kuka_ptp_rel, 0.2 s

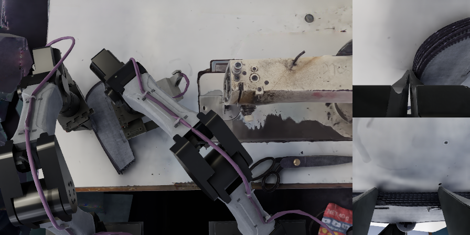R joints 43 126 94 -58 0 110, 292 127 13, 1 0 -100, -92 -39 -1, 86. L joints 12 103 60 -45 7 -17, 274 218 14, 5 -11 -99, 49 -86 12, 0. Camera 45 3 1059, 23 0 -97, -1 -100 0

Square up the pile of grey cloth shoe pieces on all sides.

R: PTP_REL {A1 -0.08, A2 0.04, A3 0.11, A4 -0.07, A5 0.05, A6 -0.04}
R: GRIP(87.0)
L: PTP_REL {A1 0.04, A2 -0.07, A3 -0.10, A4 0.02, A5 -0.04, A6 0.05}
